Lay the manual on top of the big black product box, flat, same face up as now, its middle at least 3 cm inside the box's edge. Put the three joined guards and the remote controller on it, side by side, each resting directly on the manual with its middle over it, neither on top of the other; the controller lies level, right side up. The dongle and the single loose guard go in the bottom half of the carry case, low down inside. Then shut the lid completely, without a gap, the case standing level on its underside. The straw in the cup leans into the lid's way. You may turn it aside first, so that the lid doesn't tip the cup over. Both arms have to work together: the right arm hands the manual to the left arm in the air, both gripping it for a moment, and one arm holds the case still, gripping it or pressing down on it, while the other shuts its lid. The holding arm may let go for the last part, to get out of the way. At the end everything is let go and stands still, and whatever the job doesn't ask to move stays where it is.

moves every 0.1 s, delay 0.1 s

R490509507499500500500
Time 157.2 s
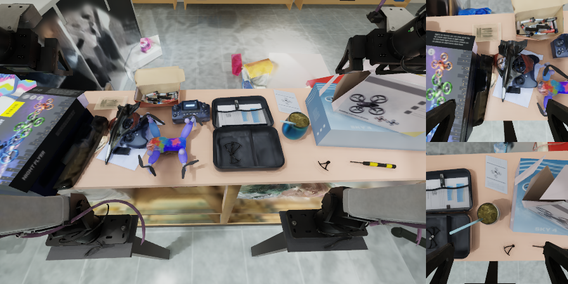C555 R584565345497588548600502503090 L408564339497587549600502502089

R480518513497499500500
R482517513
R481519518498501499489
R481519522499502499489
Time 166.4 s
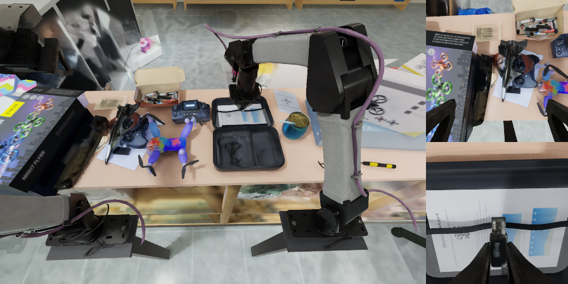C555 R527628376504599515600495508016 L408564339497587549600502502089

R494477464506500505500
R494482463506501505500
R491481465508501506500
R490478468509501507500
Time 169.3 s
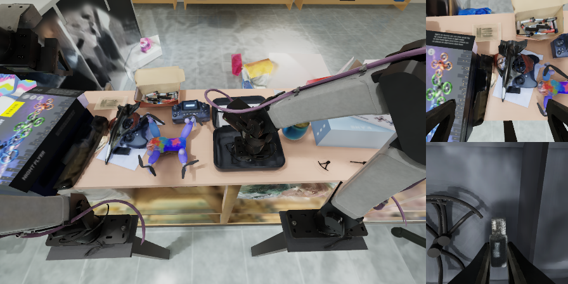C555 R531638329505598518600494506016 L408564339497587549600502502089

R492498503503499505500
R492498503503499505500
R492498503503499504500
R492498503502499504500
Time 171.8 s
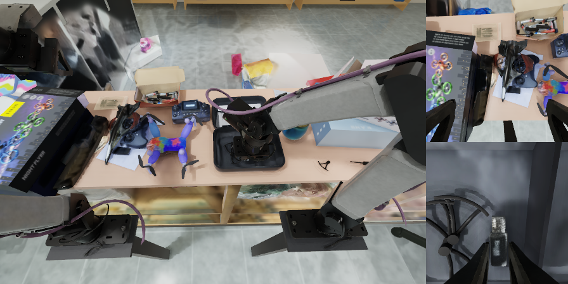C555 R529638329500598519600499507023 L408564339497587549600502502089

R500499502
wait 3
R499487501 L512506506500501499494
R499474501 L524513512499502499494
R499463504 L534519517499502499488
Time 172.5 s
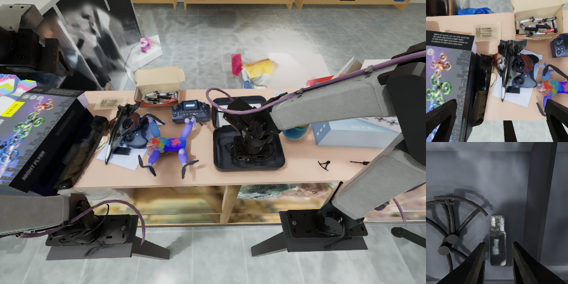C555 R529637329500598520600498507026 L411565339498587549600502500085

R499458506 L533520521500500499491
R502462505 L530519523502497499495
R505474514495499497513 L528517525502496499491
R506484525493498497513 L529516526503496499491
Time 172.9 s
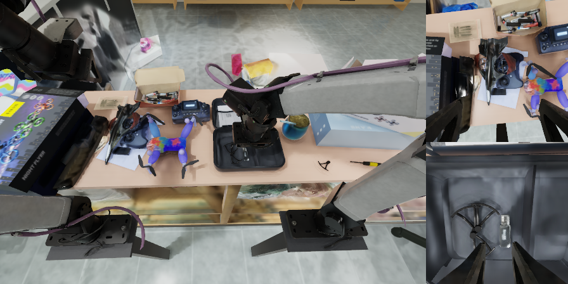C555 R526623333497597523600502506029 L424572343503589545600500494074

R505491534491498498508 L530517527503496499495
R502501521491496499500 L520512520503496499500
R500505520490495500513 L520512520503496499491
R499506523490494501513 L523512521503497499492
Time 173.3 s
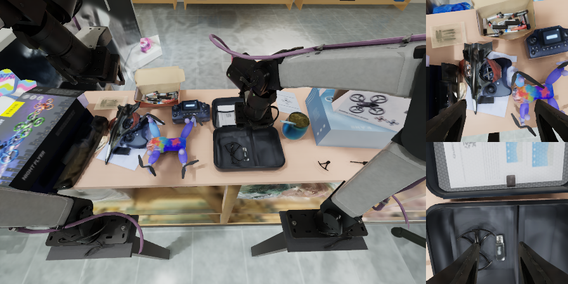C555 R528618344498598521600501503041 L434578349505589544600498492065

R495505535490495502507 L529516523502498499500
R497506527492495502500 L523514519
R500507525491495502514 L522514519502498499491
R504509524490495502514 L524514520503498499491
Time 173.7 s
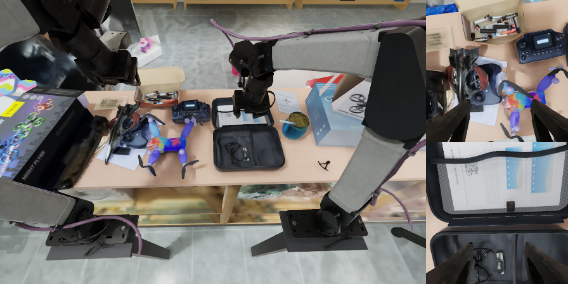C555 R528617356497599516600502504054 L443583354507590544600497491057

R505509534490495502507 L530517523502498499495
R505510525491495502500 L525515519
R509512521490495502513 L524514520502498499491
R512514520489495502513 L525510522504498498491
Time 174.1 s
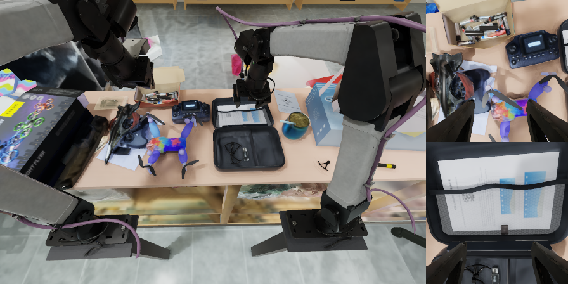C555 R530618368496599512600504504067 L451589358508591542599496489049

R514515528489495503507 L531511525504499498495
R511516520491495503500 L526507522504499498500
R514517518490495503513 L527506523504499498491
R514516518489495503513 L528505523505499498491
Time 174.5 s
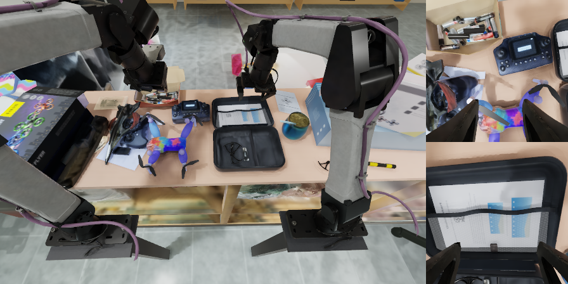C555 R535619378495600508600505504080 L460595362509591540599495488040

R514517527489495504507 L534508526504499498495
R511517518490495504500 L527508521504499498500
R508516502490496503500 L527509522503499498491
R501513489491496502500 L529509523503499498491
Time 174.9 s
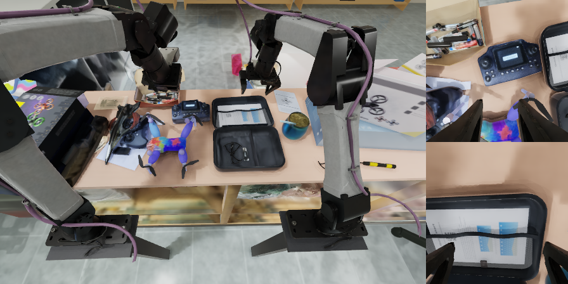C555 R540621389493600505600507505089 L469599366511591540599494486032

R495510488493496502500 L536511526504499498495
R492510492495496503500 L528509520503499498500
R491510493495497503500 L527512517503499498491
R491510493495497503500 L528512518503499498491
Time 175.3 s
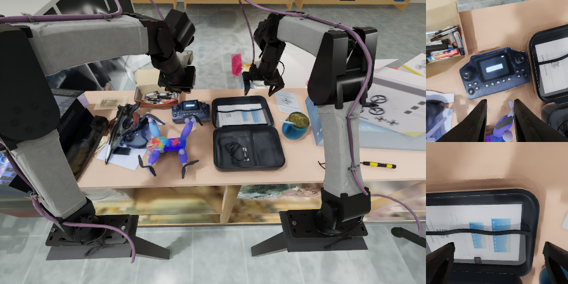C555 R542621388493600501600507505089 L478604371513591539599493484024

R493510494496497502500 L535515522503500497495
R495509496497498501500 L527512517503500498500
R497506498 L528515513502500498492
R499503499 L529516512502500498492
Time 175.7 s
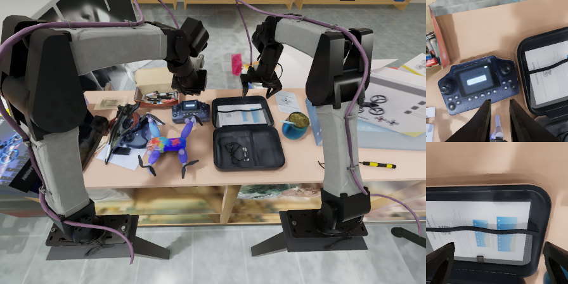C555 R540623386491600498599509508089 L486610375515591539598492483015

L534518515502500497495
L529517511
L524515509502499498491
L520511508502499498492
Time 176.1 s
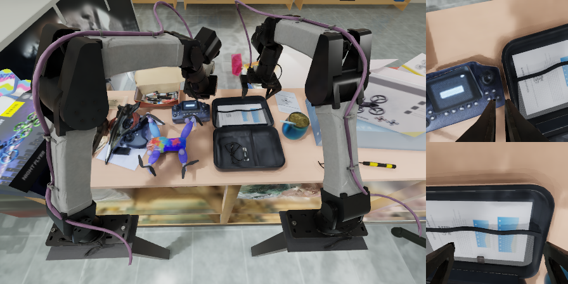C555 R540624386491600497599509508089 L495616376516591538598491481004

L520509510503499498500
L518510509503499498500
L515510507
L512508507
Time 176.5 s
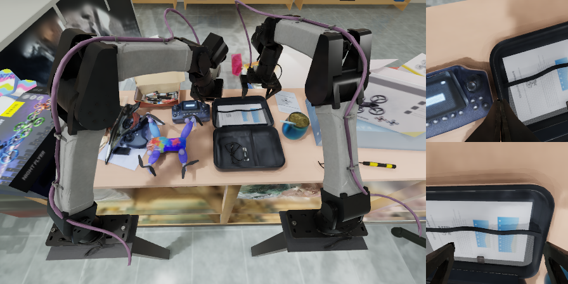C555 R540624386491600497599509508089 L500620377518591538598489481000

L511505508502499499500
L511505508
L511505507
L510507505
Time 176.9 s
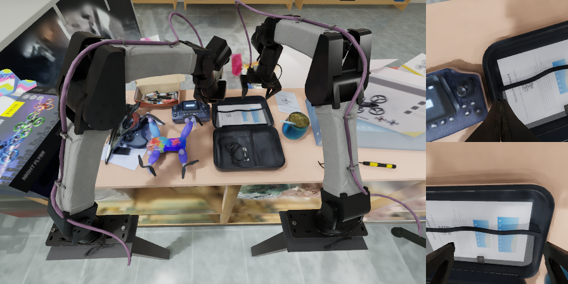C555 R540624386491600497599509508089 L502622378518591538597489480000

L508506505
L506503506
L504501507
L503500507
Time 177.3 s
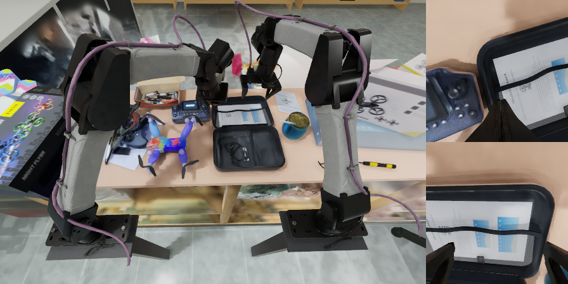C555 R540624386491600497599509508089 L504623377518591537597489480000

L503501506
L503502506
L502502505
L501501504
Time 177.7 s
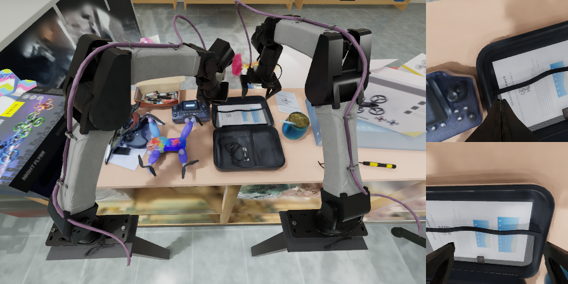C555 R540624386491600497599509508089 L504623378518590539597488481000

hold
hold
hold
hold
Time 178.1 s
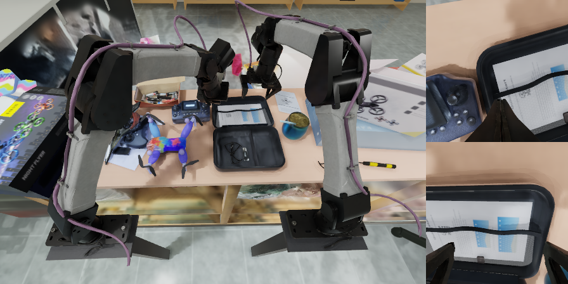C555 R540624386491600497599509508089 L505623379518590540598489481000

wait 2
R501509500 L503508501
R501517500 L507515503
R502527500 L510524505
R502529500500499501500 L511526506
R501526503 L509522506
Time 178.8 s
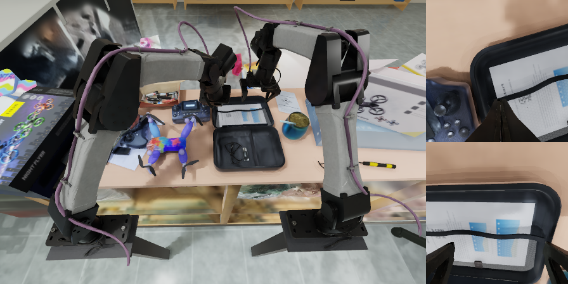C555 R540628385491600495599509508089 L507628380518590539598489481000

R501520505 L507516506
R501515505 L506510505
R502512504 L505508505
R502510502 L504507504
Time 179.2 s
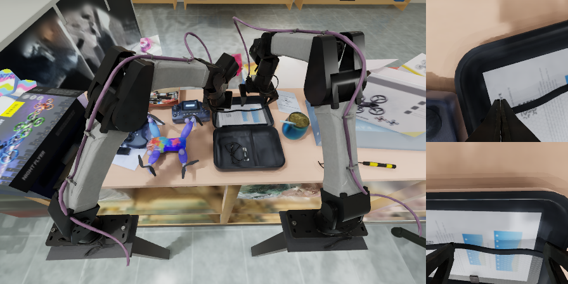C555 R540633385491600496599509508089 L508635381517591539598489481000

R502509501 L503506503
R502510500 L502506502
R503512500 L501507501
R503513499 L501508501
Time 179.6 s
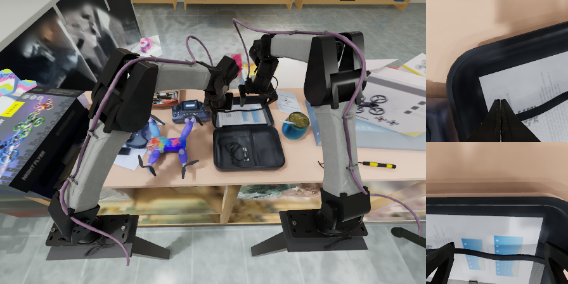C555 R540635386491600497599509508089 L509637382518590539598489481000

R503513499 L500509500
R503510500 L499508499
R503507501 L498508497
R503506500 L497509497
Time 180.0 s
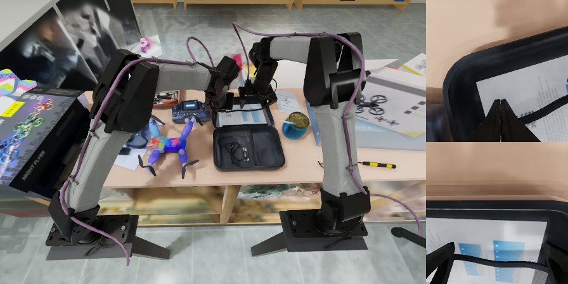C555 R540637386491600497599510508089 L510637383519589541597488481000

R503505500 L497509496
R503505499 L497509496
R503505499 L496508496
R503505499 L496508496
R502505499 L496508496
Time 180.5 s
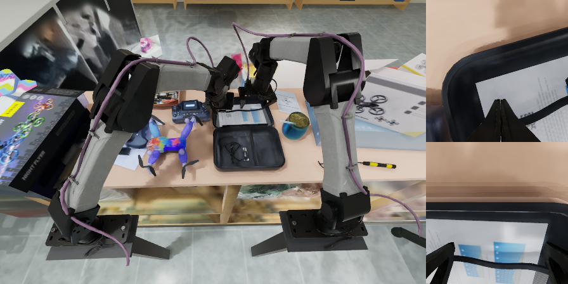C555 R540637386491600497599510508089 L511637383519589541597488481000

R501505498 L496508496
R500504498 L496508495
R500504498 L496508495
R500504499 L496508495
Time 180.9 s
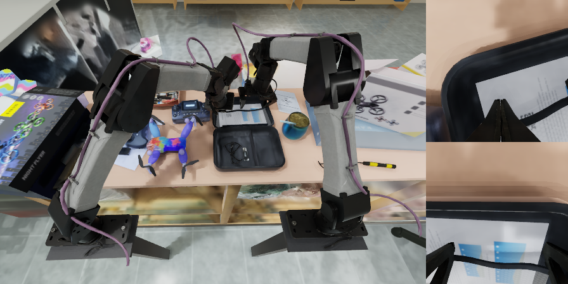C555 R540637386491600497599510509089 L511637383519589542597488481000

R500504499 L496508495497500501500
R501504499 L495508495497500501500
R500504499 L495508495497500501500
R500504499 L496507494497500501500
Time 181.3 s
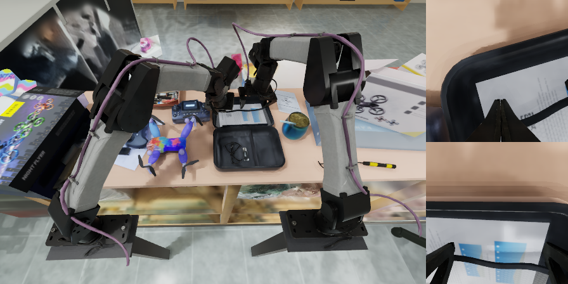C555 R540637386491600497599510509089 L511637384519589542597488481000

R500504499 L496508494497500501500
R500504499 L496508494497500501500
R496502498 L495507494497500502500
R492499498499500502500 L495508495496500502500
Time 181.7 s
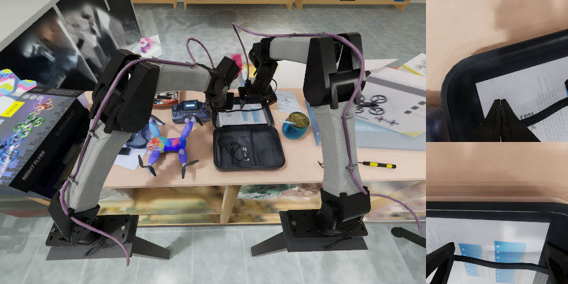C555 R540637386491600497599510509089 L511637384520588543597487481000

R490498498 L495508495496500502500
R488497498499500504500 L496507495496500502500
R486496498499500506500 L496507494496500502500
R483495498499500508500 L496507494496500502500
R481493498499500513500 L495508494496500502500
R479490498498500517500 L495507495496500502500
R478487498498500524500 L495508495496500502500
R476485497498500529500 L496507494496500502500
R475483497498499533500 L496507494496500502500
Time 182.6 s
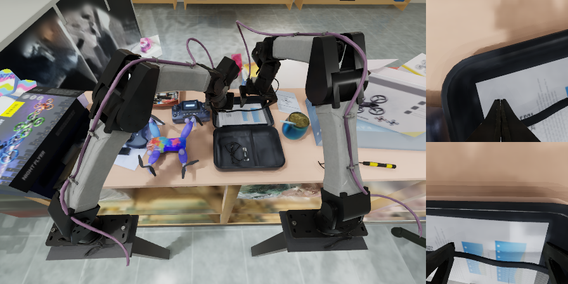C555 R540636386482598496598518507089 L511637384520588543597488481000

R475481496497499535500 L496508494496501502500
R475479496497498535500 L497508494496501501500
R475478496497498536500 L497507493496501501500
R478476495498498536500 L498507493496501501500
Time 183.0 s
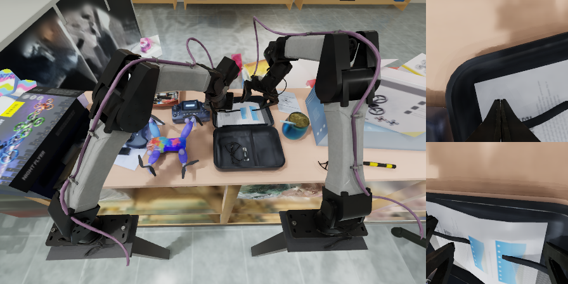C555 R538633386457590495590543505089 L510637384518588543598489482000

R480475496498498536500 L498507493496501501500
R483474496498498536500 L498507493496501501500
R486473497498498536500 L498507493496501501500
R488473496498498536500 L498507493496501501500
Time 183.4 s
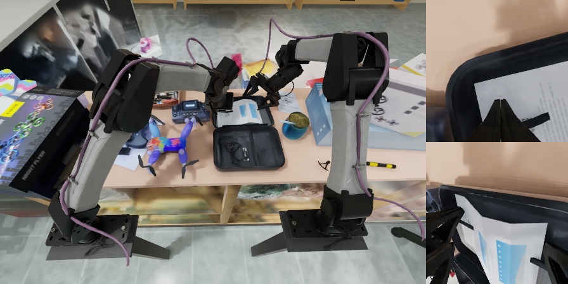C555 R538629386434575494575566503089 L510637384518588543598489482000

R489474496498498536500 L498507493496501501500
R494480497498498526481 L498507494496501501500
R497485499499499517481 L498507494496501501500
R501488501500499511469 L498507493496501501500
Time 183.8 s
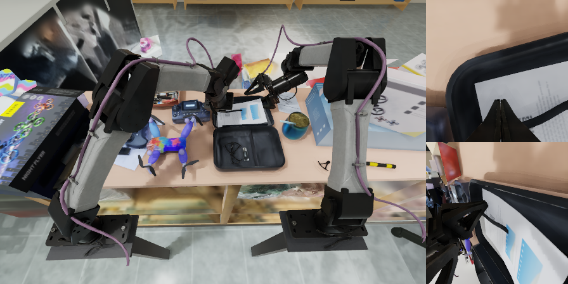C555 R536627385416554491554584503076 L510637384518588543598489482000

R502487502501500508479 L499507493496501501500
R503491503501500506469 L499507494496501501500
R504492503500500505480 L499507494496501501500
R503491503500500505489 L499507494497501501500
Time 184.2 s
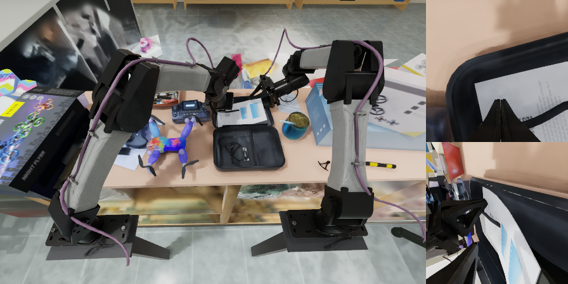C555 R537628385414551490551586503036 L510637384518588543598489482000

R503490503501501505481 L499506494497501500500
R504490503501501504481 L499506495
R504491503501501504478 L499506495
R503492502500501504487 L499506495
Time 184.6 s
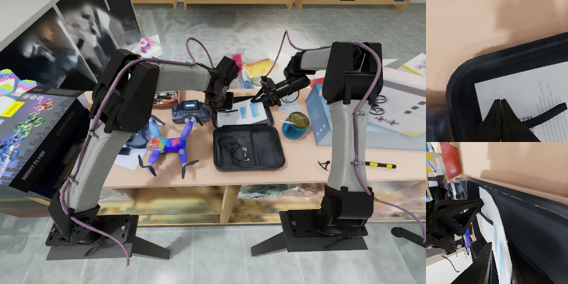C555 R539629385414551491551586503008 L510637384519588543598488482000

R502492502500501504500 L499506495
R501490502499501504500 L499506495
R501489502499501504500 L498506495
R501489502499501504500 L498506495
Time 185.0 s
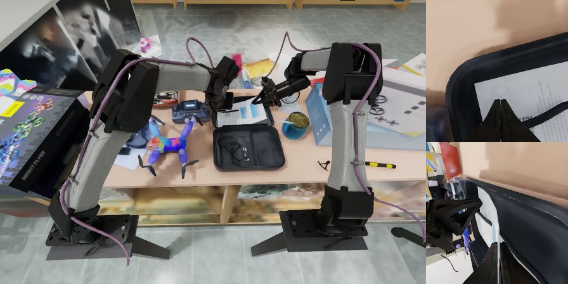C555 R539630385414550491550587504002 L510637384519588543598488482000

R501489502499501503499 L498506495
R501490502 L499506495
R501492502 L499506495
R501495502 L498506495
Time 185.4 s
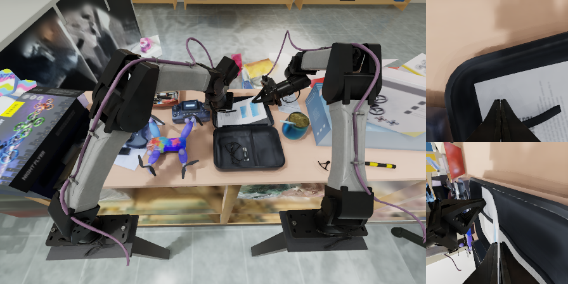C555 R539629385413548490548587503002 L510637384519588543598488482000

R501497501 L497506496
R501498501 L497506496
R500498501 L497506496
R500498501 L497506496
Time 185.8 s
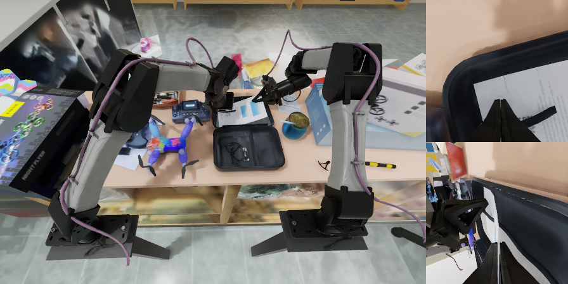C555 R539628385413548490548588502002 L511637384520588542597487481000

R500498501 L496506496
L496506496
L496506496
L496506496
L496506496
L496506496
L496491496
L496476496
L496476496
R500495501501500501499 L497462499
R499490500 L499448504503499500500
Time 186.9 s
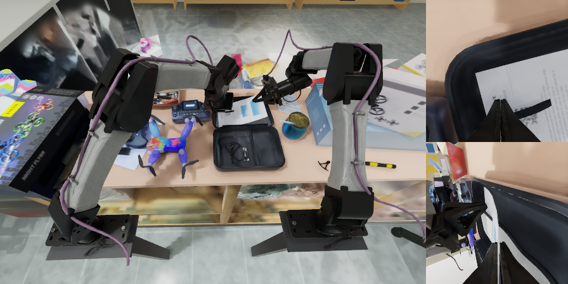C555 R540628386412547491547588502002 L509637381518591537598488481000

R499486500501500502499 L501434507505499499500
R498487499 L505435514509499496500
R497478499501499502499 L504431513510498489514
R496469498501498502499 L500428510508498484508
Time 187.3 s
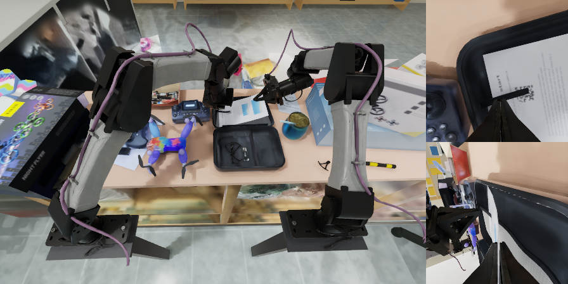C555 R540626386411545492546589501002 L508631378515594530598490481001

R496471498502498502499 L502428511510498484513
R496478497 L504428518513497485506
R496475495501498502499 L502426518513497480505
R496469495501498503499 L500426513511496474500
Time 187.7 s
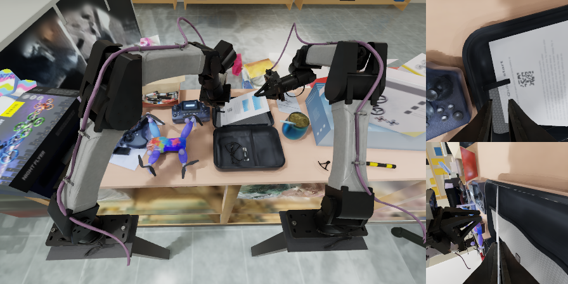C555 R540621387410544492544590500002 L507626376521594526597483483014

R497471496502498502499 L501430515512496477509
R497477496502498502499 L507430523516497480509
R496474494502498502499 L511425523517497476505
R495467494502498503499 L505424516514497472500
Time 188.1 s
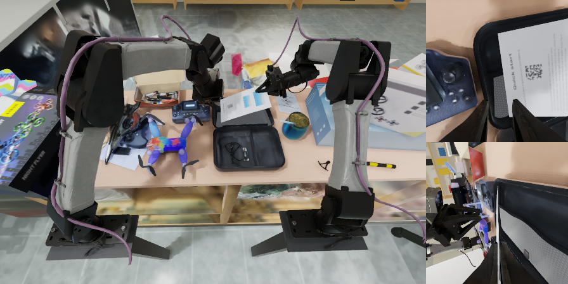C555 R540616386409541492542591499002 L504621374531592523595471487023

R495470494503498503499 L504427515514497475510
R495475495503498502499 L506428523517497480510
R494472492503499502499 L508425522517497476506
R492467490502500503499 L504423515515497472500
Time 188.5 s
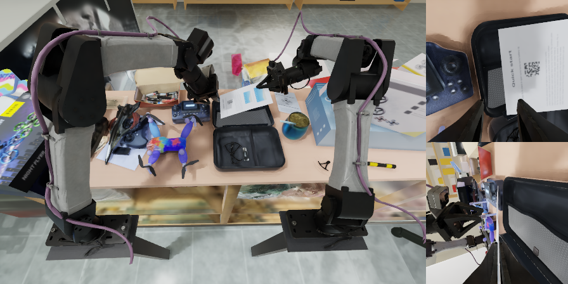C555 R540611386408539492539592499002 L502617372542588522591459491032

R493470490502500503499 L503427514514497475509
R493478492 L505428521517497480509
R490480488499501503499 L506424519518497477505
R488479483498503503499 L502423512515497473500
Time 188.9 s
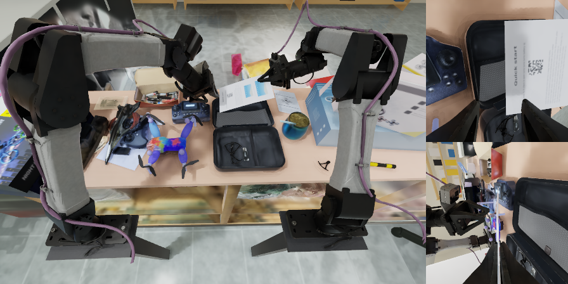C555 R539603385407537494537593502002 L501611371555581521583445495041

R489480484499503502499 L500426512515497476510
R491481493502502501499 L503428518518497480510
R489479494503502503499 L503427515518498477505
R485480487501504504499 L499427506515497473500
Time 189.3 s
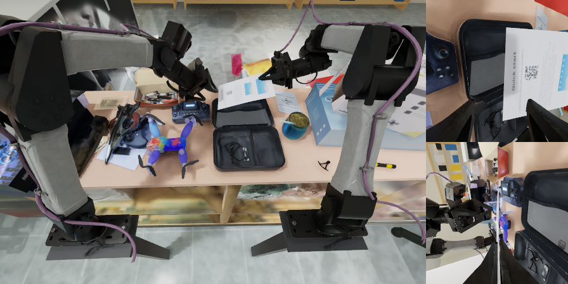C555 R539598382406535498535594499002 L499606370565573521575434500050

R482475480500505504499 L492424501514496468509
R483475487503503503499 L496424508517496473509
R486480497505501502499 L503428514520498479506
R486483496504502503499 L503427511520498477500
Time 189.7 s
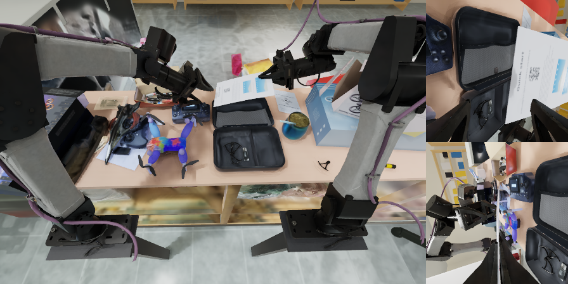C555 R536592377405532503531595496002 L495603366576562521562422507059

R484485488500503504499 L495431501517497473510
R480476481501504504499 L487430493515496468509
R482473488504502503499 L492429501518497473505
R486479496505501502499 L500428509521498480510
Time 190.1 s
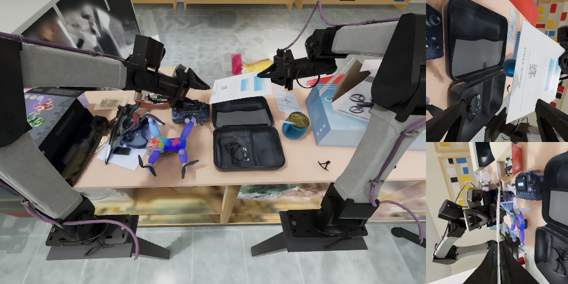C555 R534588372405529507528596492002 L492601361584549522547413513068

R488485498504502503499 L500429507522498479510
R487489493501503503499 L495434499520498478505
R486485488502503503499 L490437495518497477500
R487481493505501502499 L493436502520497481500
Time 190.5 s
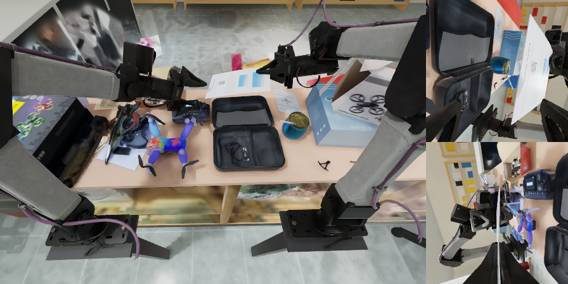C555 R533585371404526510526596491001 L492598359589539524536408515078

R488482496506501501499 L495434504521497481509
R489488497504501501499 L496435503522497482509
R488492494503501501499 L494438500521497483505
R488491494503501501499 L493439501521497484500
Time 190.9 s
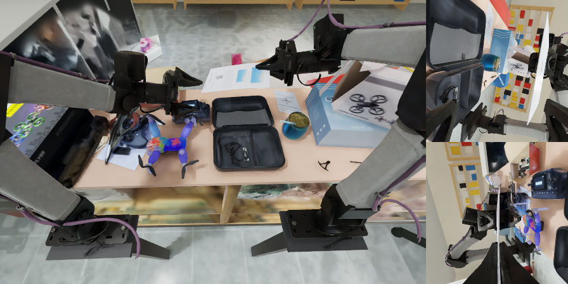C555 R531580369404524513523597491002 L489596356593528526524405518086

R489489495504501500499 L493438501522497485500
R490489496505501500499 L493439501522497485500
R490490496505502500499 L493440500521497486500
R491494497504501499499 L494442502521497488500
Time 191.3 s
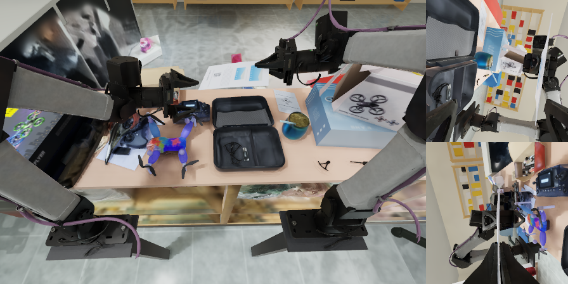C555 R529577367403522514520597491002 L488595355594520527516403519086

R492497499504501499499 L496443504522497490500
R493498502505501498499 L497444505522498492500
R494499501505501498499 L497446504522498493500
R494500501505500498499 L496448504521497493500
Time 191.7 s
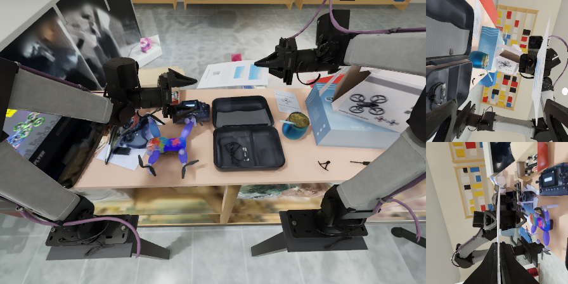C555 R529575366403521515519598490002 L488594354595517527512403519086

R494501500505500498499 L496448505521497493500
R495500500504500498499 L497453505520497494500
R497500501503501498499 L498464504516498495500
R499500502502501499499 L499476504511498497500
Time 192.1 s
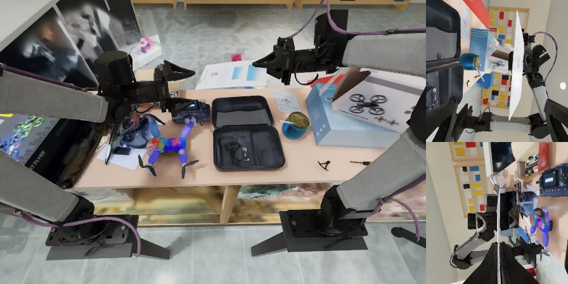C555 R527576366403521515520598493002 L487585354595510529508401509086

L500486504507498498500
L500491504504499499500
L500494503503499499500
L500496502
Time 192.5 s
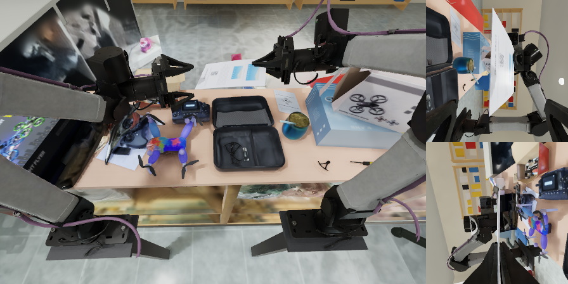C555 R527575367404522516521598495002 L487581355595506531506400502086

hold
hold
hold
L510502503
L519502506
